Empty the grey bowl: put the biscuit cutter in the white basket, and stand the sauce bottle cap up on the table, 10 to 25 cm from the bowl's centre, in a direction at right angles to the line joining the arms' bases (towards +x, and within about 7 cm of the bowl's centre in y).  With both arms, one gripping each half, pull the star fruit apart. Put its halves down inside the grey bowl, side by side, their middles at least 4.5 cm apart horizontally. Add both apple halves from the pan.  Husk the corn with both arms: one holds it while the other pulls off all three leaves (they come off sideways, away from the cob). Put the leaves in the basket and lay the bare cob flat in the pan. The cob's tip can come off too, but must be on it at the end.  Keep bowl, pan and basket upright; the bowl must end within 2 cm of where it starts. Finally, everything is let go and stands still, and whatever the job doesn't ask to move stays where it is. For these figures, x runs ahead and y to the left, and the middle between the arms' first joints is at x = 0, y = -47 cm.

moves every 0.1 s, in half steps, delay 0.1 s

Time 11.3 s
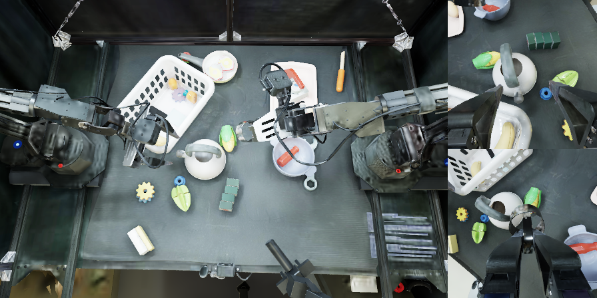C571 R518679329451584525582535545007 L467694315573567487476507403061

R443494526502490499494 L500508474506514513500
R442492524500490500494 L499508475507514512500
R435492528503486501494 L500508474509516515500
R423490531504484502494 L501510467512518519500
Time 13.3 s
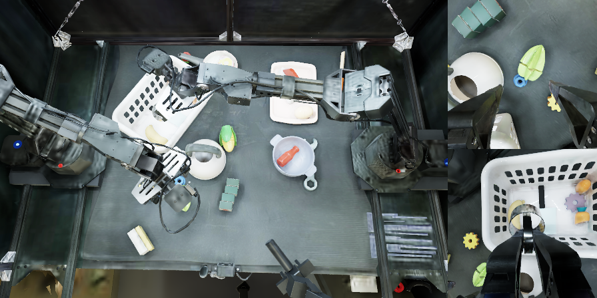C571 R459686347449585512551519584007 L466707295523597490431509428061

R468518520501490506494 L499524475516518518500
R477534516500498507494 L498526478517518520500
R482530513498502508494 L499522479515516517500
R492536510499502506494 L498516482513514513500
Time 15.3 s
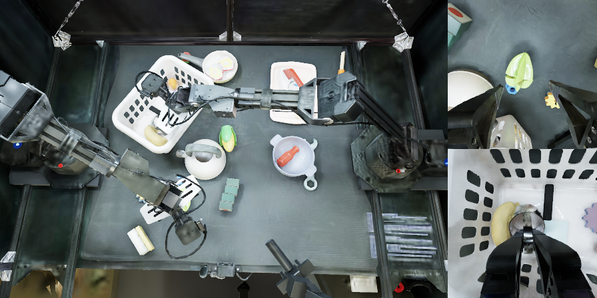C571 R452713349448585510544517588007 L465714289503600506418505443061

R501472509
R501476509499502503516
R498474504500500504516
R496480498499500503513
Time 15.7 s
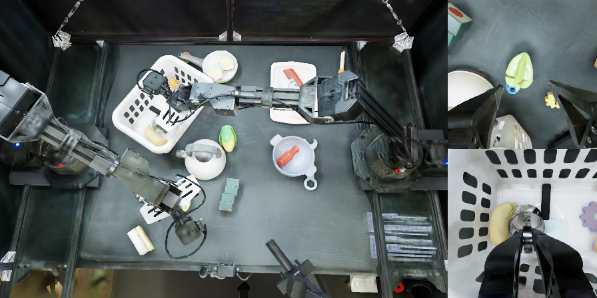C571 R453712350448585509545518588014 L465714289503600506418505443061

R499486498
R499494498
R497494499
hold
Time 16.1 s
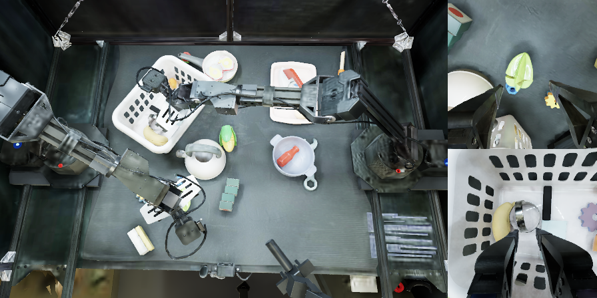C571 R453711350447584509545519587021 L465715289503600506418505443061

hold
hold
hold
hold
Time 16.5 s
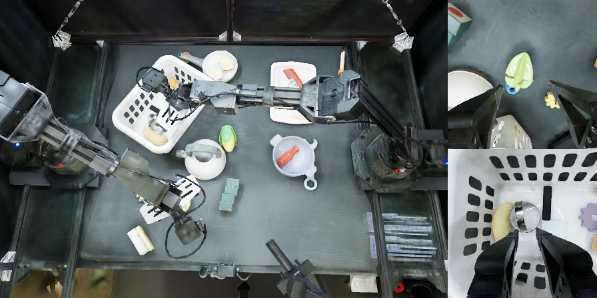C571 R453710350447584509545519587021 L465715289503600506418505443061

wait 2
R500504500
hold
R500504500
R502504499
hold
R502504499
R500504500
hold
R500504500
hold
R503474498
R506448499
R522430494489512502513
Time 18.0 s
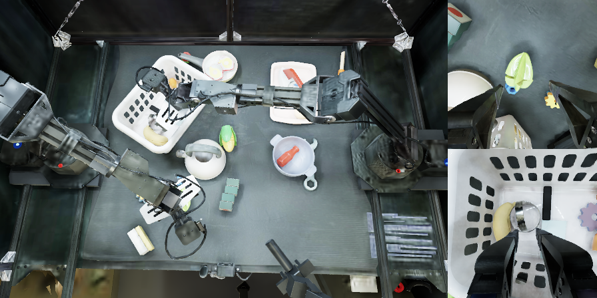C571 R453709350448585509545519587021 L465715289503600506418505443061

R537420491479524504513
R557434486473532502508
R575456484471532499500
R561476488478522499500
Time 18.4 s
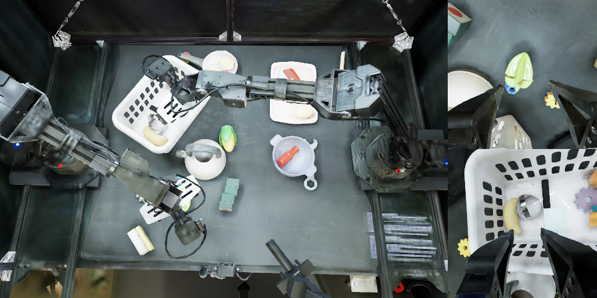C571 R458699348447585507554528579034 L465715289503600506418505443061

R563478492478524499500
R572480491476530499500
R555482494483522499500
R559486492482522497500
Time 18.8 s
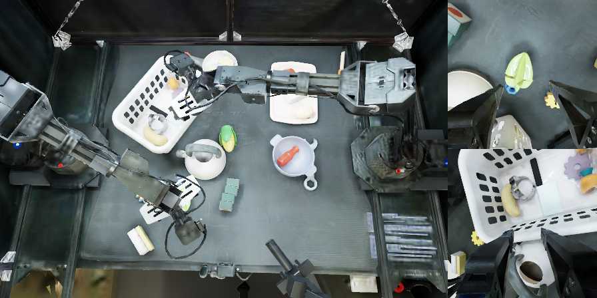C571 R470693345449586503568539563034 L465715289503600506418505443061

R568490489476528496500
R557492493482522497500
R560496491482522497500
R573498488478526495500
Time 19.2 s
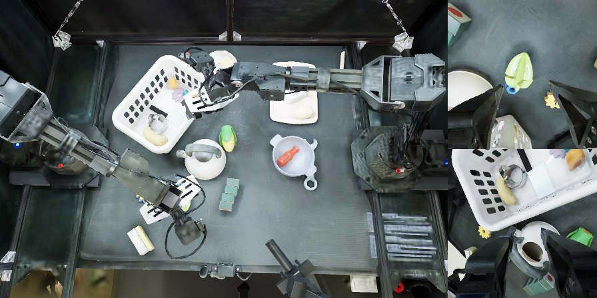C571 R479690343449586500576545548034 L465715289503600506418505443061

R562500490482522494500
R565504491482524494500
R575508489480526494500
R566508490481522495500
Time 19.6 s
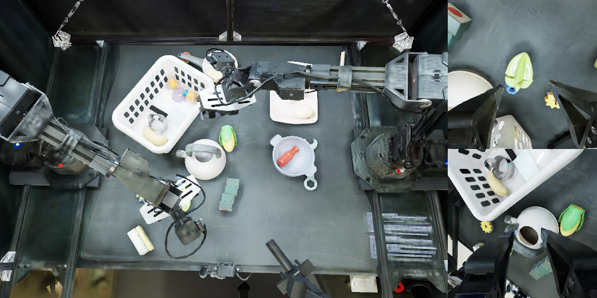C571 R490688341450587497582548530034 L465715289503600506418505443061

R569510490480524494500
R577516488479530492500
R564514489483524492500
R567520487481524493500
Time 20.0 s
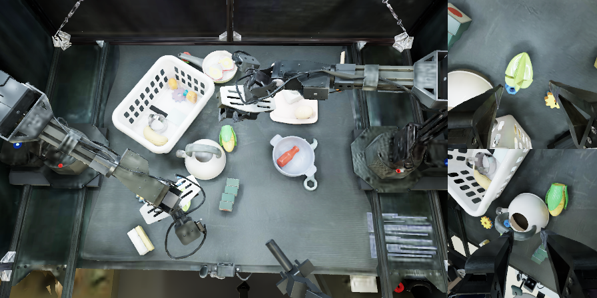C571 R501688339451587495586549513034 L465715289503600506418505443061

R575528484476530491500
R559526492482522490500
R558530490482524490500
R570538488478528488500
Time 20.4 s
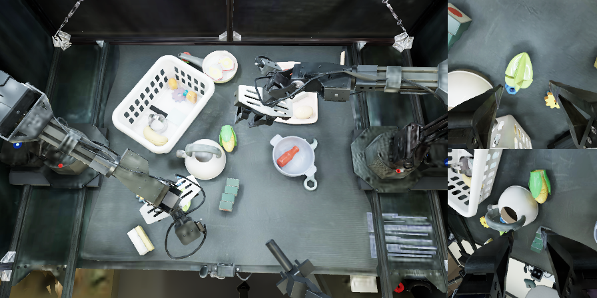C571 R512688336452587492588548492034 L465715289503600506418505443061

R555536490482522490500
R558540490482524490500
R568550489478528488500
R556544489484522489500
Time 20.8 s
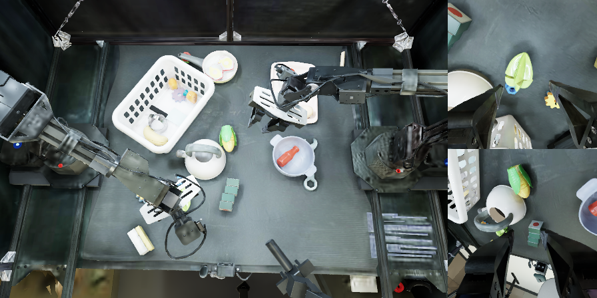C571 R522691333453588489586543474034 L465715289503600506418505443061

R558548490484524489500
R566556485480528487500
R556552489483524487500
R559560489482524485500
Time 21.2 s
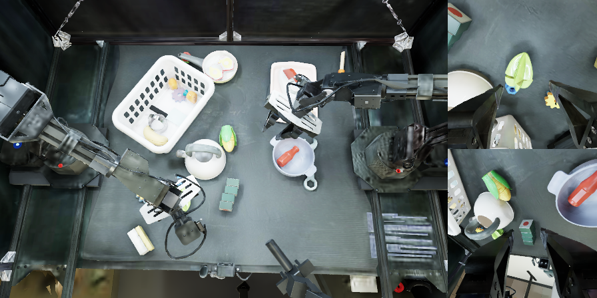C571 R531696331454588488582537456034 L465715289503600506418505443061

R565566488482526485500
R559562489483524487500
R555560490484522486500
R550554490484522486500
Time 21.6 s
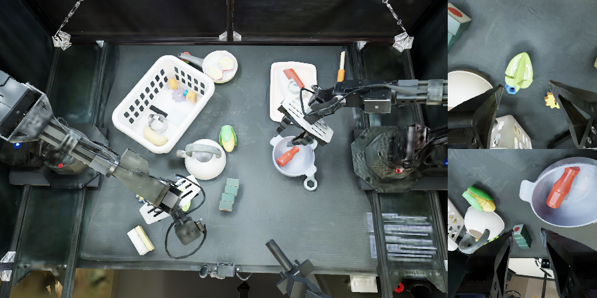C571 R540702329455588486576529442034 L465715289503600506418505443061

R548554490484520486500
R540548492487518487500
R534542493490512487500
R530538496493510488500
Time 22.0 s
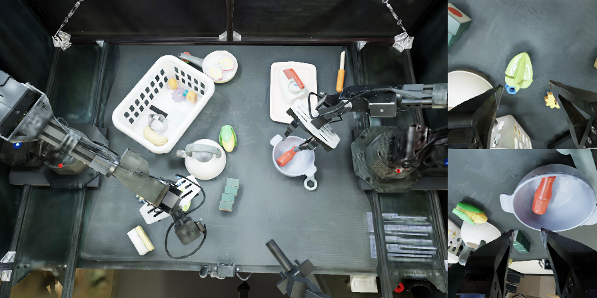C571 R546707327456589484570523432034 L465715289503600506418505443061

R527536495493508488500
R527536495491508489500
R527536495493508488500
R527536495493508488500
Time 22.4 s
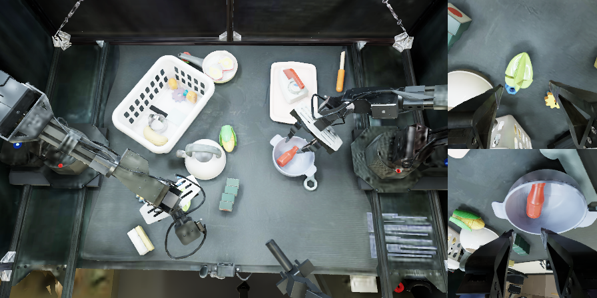C571 R548709326457589484568520429034 L465715289503600506418505443061

R527534495494508490500
R523530495494506490500
R520528495495504491500
R517526497496502490500
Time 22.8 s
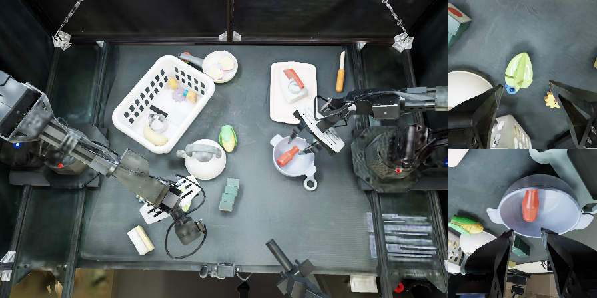C571 R550711326457589483565518426034 L465715289503600506418505443061

R515524498496502490500
R515524498496502490500
R515524498496502490500
R513522499498502492500
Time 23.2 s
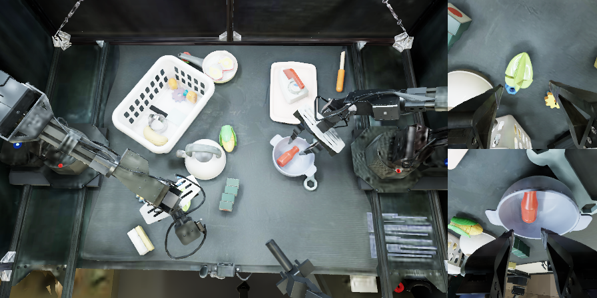C571 R551712326458589483565516426034 L465715289503600506418505443061

R509514499499500494500
R506508499
R502504499
hold
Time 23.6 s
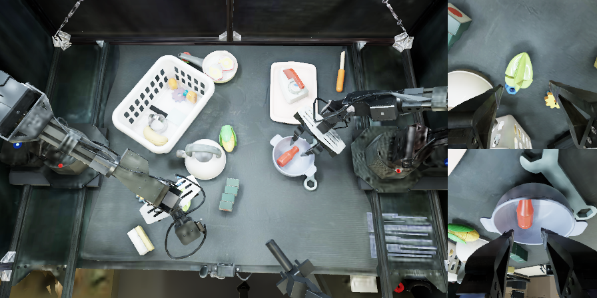C571 R552714326461590482565514425034 L465715289503600506418505443061

hold
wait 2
R493520500503500498500
R488536500504500495500
R487538498
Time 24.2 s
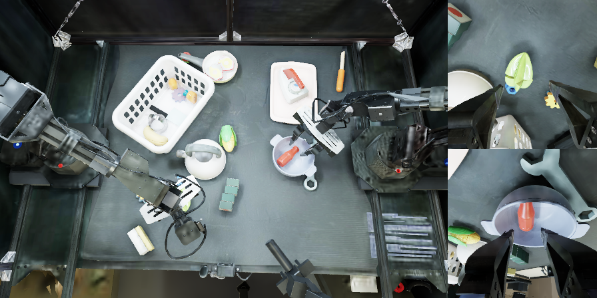C571 R552715326461591483564514425034 L465715289503600506418505443061

R489534493
R488530491
R489526490502498499500
R492522491
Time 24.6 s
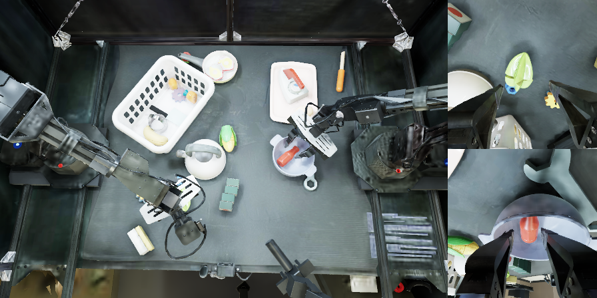C571 R550722326463592485564513424034 L465715289503600506418505443061

R496514490
R496512493
R496512493
R496516490
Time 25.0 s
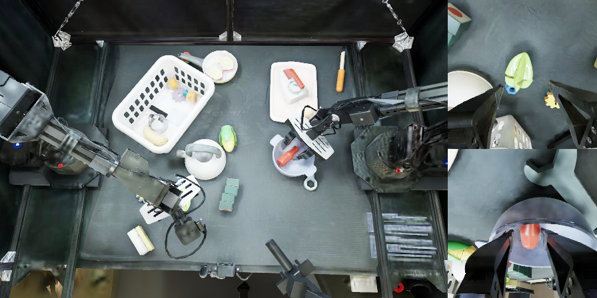C571 R549724326463592485563513424034 L465715289503600506418505443061

R496516490
R498512489
R499506494
R500502493
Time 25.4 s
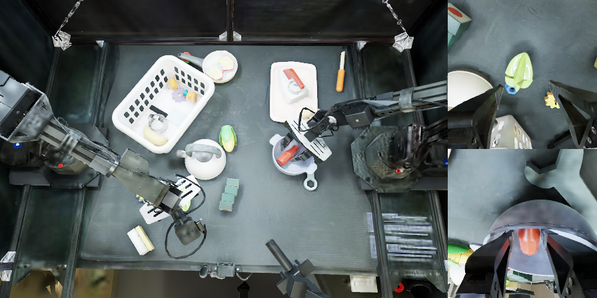C571 R548727326463592485563513424034 L465715289503600506418505443061

R501500494
R501500494
R502500492
R500500496
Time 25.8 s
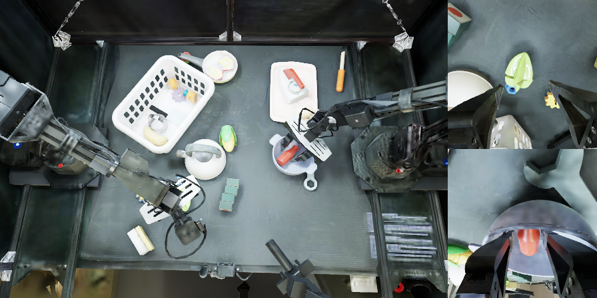C571 R548727325463592485564513424034 L465715289503600506418505443061

hold
hold
R500500500500500500466
R500500500500500500466
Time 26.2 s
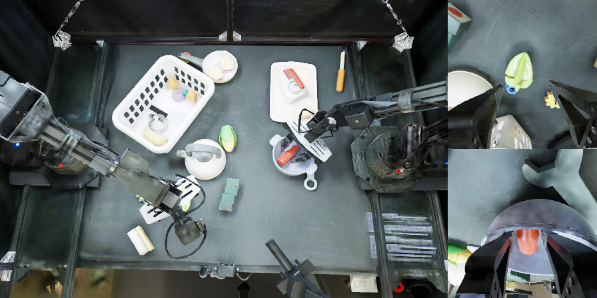C571 R548727325464592485565513425031 L465715289503600506418505443061

R500500500500500500473
R500500500500500500473
R500500500500500500473
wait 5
R500470500
R500440500
R495426503502490503490
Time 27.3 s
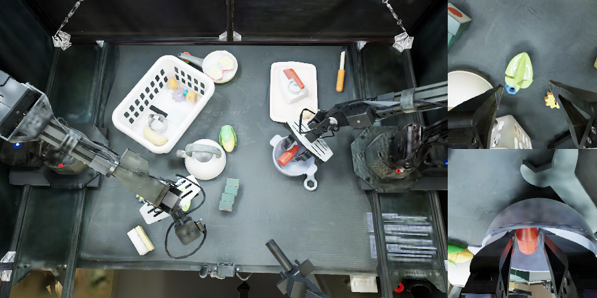C571 R549725325465592485565512425028 L465715289503600506418505443061

R490430506506482506490
R489448509509472506490
R490460511510462505490
R490468513510460505490
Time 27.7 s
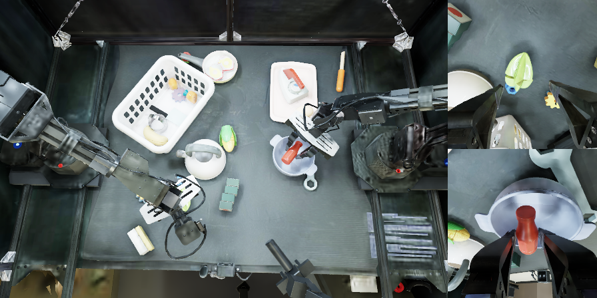C571 R549716324466592482575515436028 L465715289503600506418505443061

R486468516509458506490
R486470516509458506490
R486472516507460507490
R486474516506460506490
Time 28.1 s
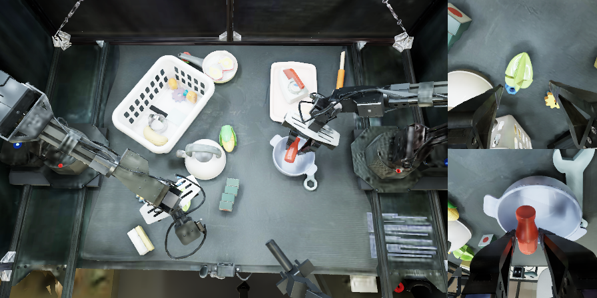C571 R548712325470592477590520462028 L465715289503600506418505443061

R487474517506460506490
R487474517507458507490
R485474518505458509490
R485474518504460510490
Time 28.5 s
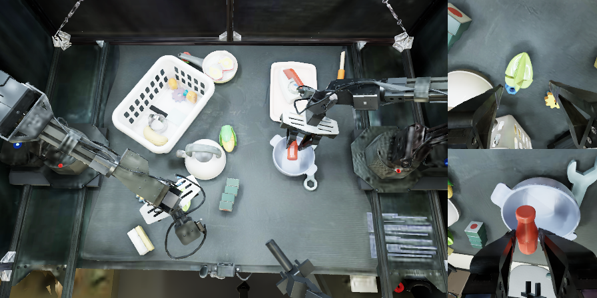C571 R547709326474592472597524490028 L465715289503600506418505443061

R484474519504460510490
R485474521504460510490
R485474521502458511490
R483474522503458512490
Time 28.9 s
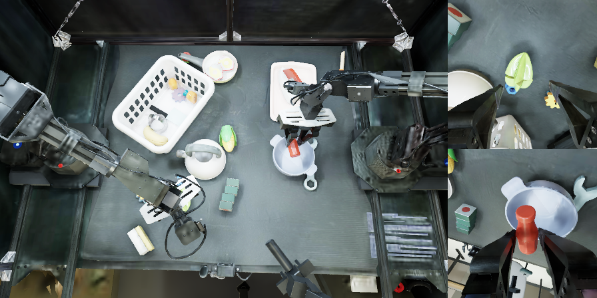C571 R546706327479592466594528518028 L465715289503600506418505443061

R483474522501458513490
R481474523501460513490
R482476525498460513490
R481478523498460513490
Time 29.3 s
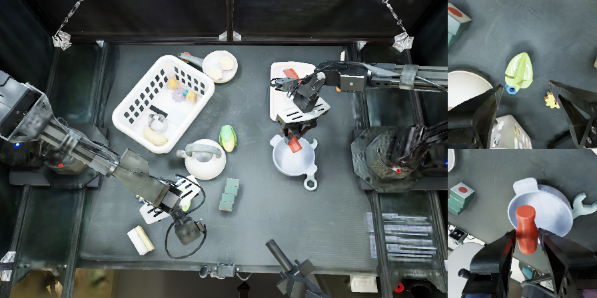C571 R544703329484591461583534544028 L465715289503600506418505443061

R482478525499460514490
R484480524498460515490
R486480523496460517490
R484482524496462517490
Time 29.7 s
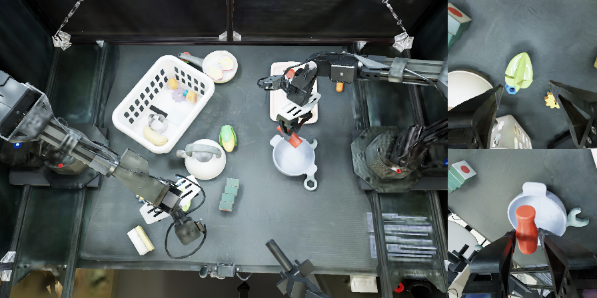C571 R543701331489589455565541565028 L465715289503600506418505443061

R484482524495462515490
R481482523494460518490
R482482525493460519490
R482486525491460520490
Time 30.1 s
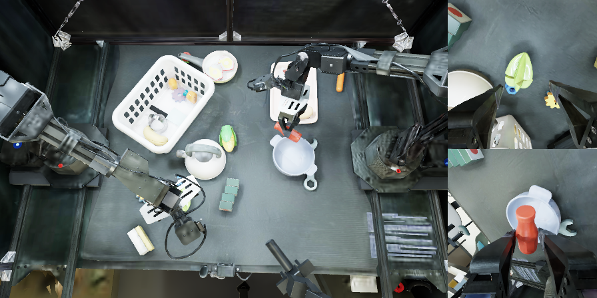C571 R542700333494586450544547576028 L465715289503600506418505443061

R482486525491462520490
R484488524489462521490
R484488524489464521490
R482488525489464523490
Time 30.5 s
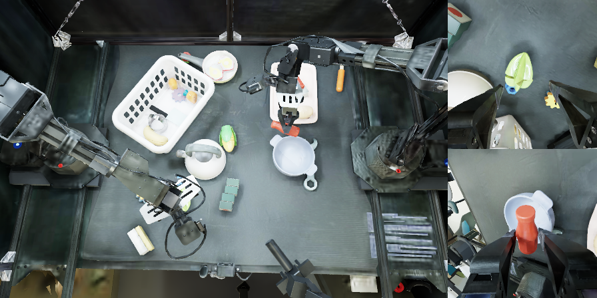C571 R540700335500583444517556581028 L465715289503600506418505443061

R485490526489464523490
R486490523487464525490
R486490523486464523490
R486490523485466526490
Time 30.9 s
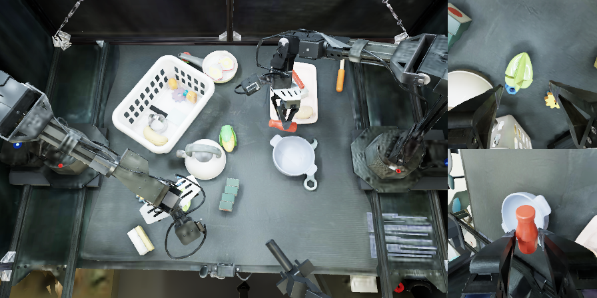C571 R539700337505578438489562577028 L465715289503600506418505443061

R486492523485466526490
R487494520483468527490
R487494520483468527490
R487494520482468528490
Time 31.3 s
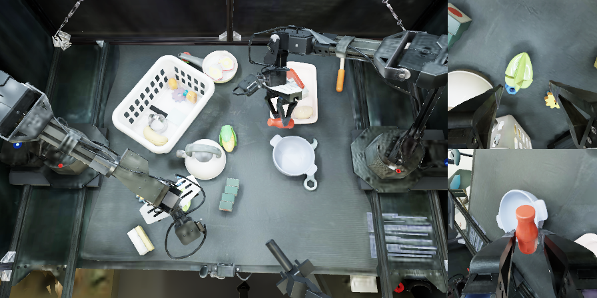C571 R538701339511572431460567563028 L465715289503600506418505443061

R488494522482468528490
R488496522480470529490
R488496522481470530490
R489498521479472531490
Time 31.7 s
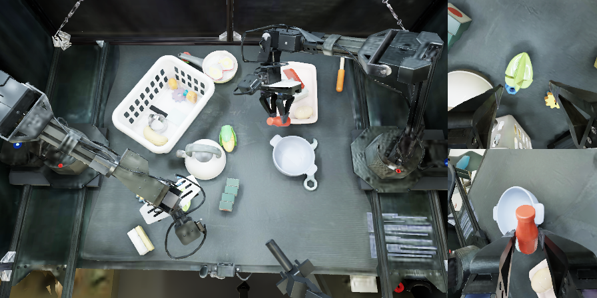C571 R537702341516565426438565544028 L465715289503600506418505443061

R488496519478472530490
R490498518478472530490
R489498521478474532490
R489500521478474532490
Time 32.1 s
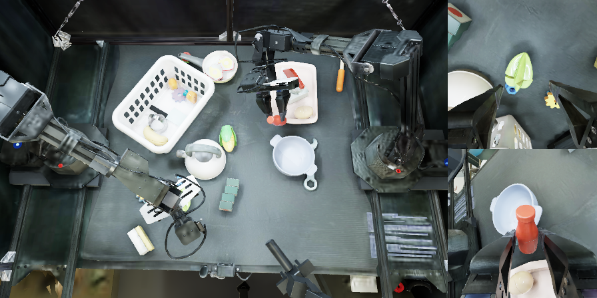C571 R536704342520558421423559524028 L465715289503600506418505443061

R489502521476476534490
R493500519476476534490
R493500519476478534490
R494500520476478534490
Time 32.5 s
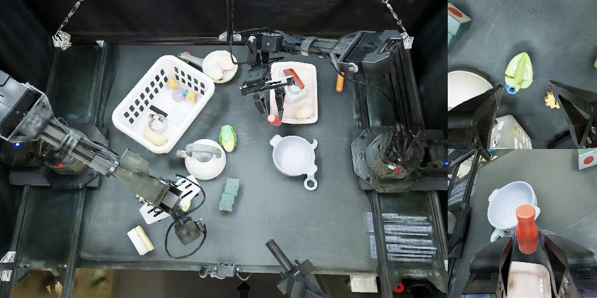C571 R536707344525549416410543498028 L465715289503600506418505443061

R493498519476478534490
R493496519476480534490
R493498516474480535490
R495496515474482535490
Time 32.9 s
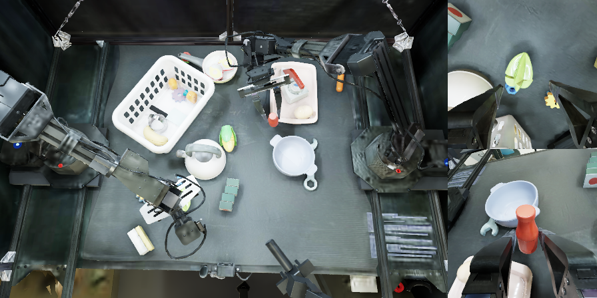C571 R535709345529540413405523479028 L465715289503600506418505443061

R495496515476484534490
R496500517486490523490
R495502515493498511490
R497502514499502506490
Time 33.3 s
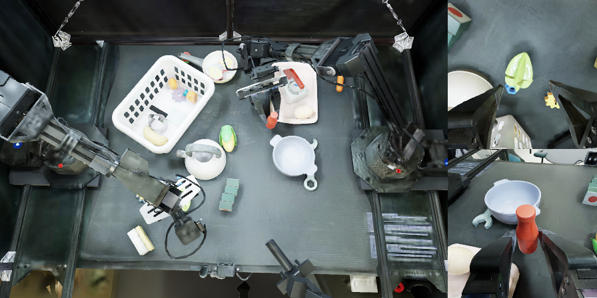C571 R535711346531534411405505468028 L465715289503600506418505443061

R497502514
R497502514500502504490
R497504514
R497498514
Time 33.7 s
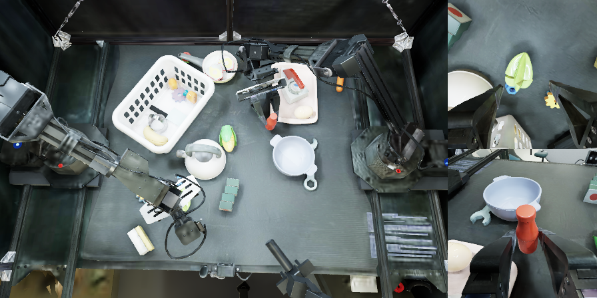C571 R535714346532533411405503468028 L465715289503600506418505443061

R497494514
R497490514
R497488514
R497486514
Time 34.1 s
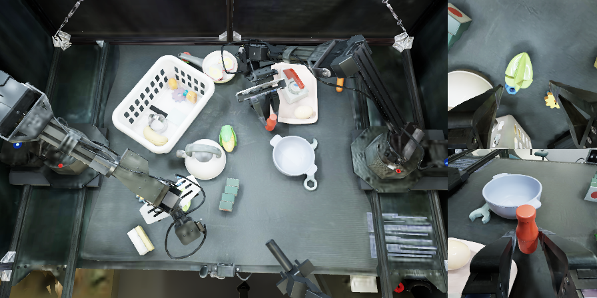C571 R535716346532532411406503467028 L465715289503600506418505443061

R497486514
R497488511
R497488507
R499492503
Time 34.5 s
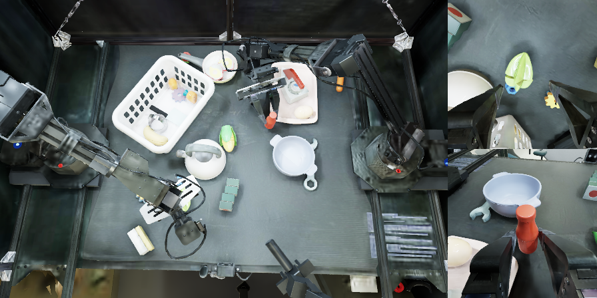C571 R535715348531533411405502468028 L465715289503600506418505443061

R498490501
R500492500
R498496501
hold
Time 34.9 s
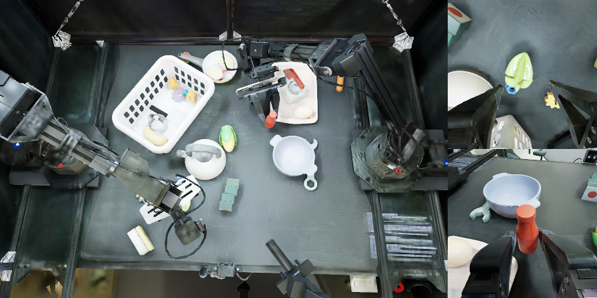C571 R535714348530533411405502469028 L465715289503600506418505443061

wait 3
R500504500
R503510501497500499490
R503512501
R503518501496500498490
R503522501497500495490
R503524498494498494490
R504526500495500496490
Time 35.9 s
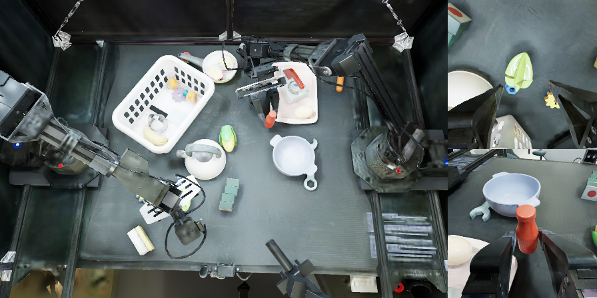C571 R535715348530533411405502469028 L465715289503600506418505443061

R504524500
R503526498
R503524498
R503524498
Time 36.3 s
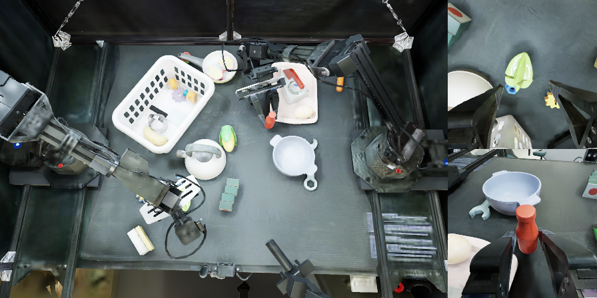C571 R535716349530532410405502469028 L465715289503600506418505443061

R503524498
R503526498
R503524498
R503524498
